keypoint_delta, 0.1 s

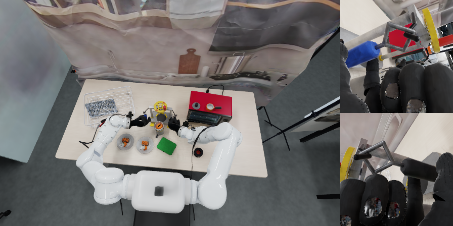R 55 1176 564, 22 60 77, 95 6 -31, 35, tips -11 -132 195, -3 -180 191, -4 -127 90, 6 -125 86, 10 -127 69. L -165 1167 579, 27 43 86, 96 0 -30, 34, tips -30 137 191, -23 175 184, -11 134 94, -1 132 79, 10 126 67. Camera 1305, 1 89 46, 100 -1 0

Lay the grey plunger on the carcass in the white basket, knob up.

R498492488489500503507501498t496504501i496495502l500500500 L497494491510499496491499502t496496501i497504502r500500500
